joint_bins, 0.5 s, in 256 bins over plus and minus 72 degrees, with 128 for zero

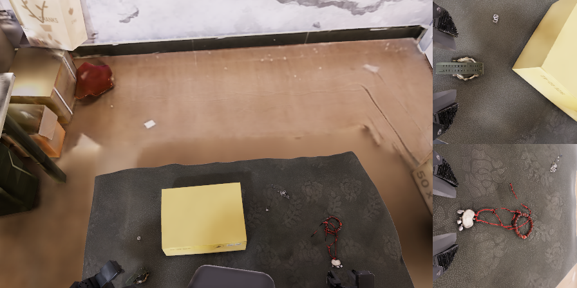R joints 53 -17 -24 -116 -23 21 12, 206 -434 55, 69 -2 -73, -4 -100 0, 51. L joints 44 33 21 -127 -12 30 -61, 233 331 110, 29 -41 -87, -81 -58 0, 55. Camera 50 28 1379, 48 -3 -88, -7 -100 0

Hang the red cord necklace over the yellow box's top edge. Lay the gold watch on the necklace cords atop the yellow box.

119 123 133 139 127 125 126 156 121 128 118 135 125 127 133 170
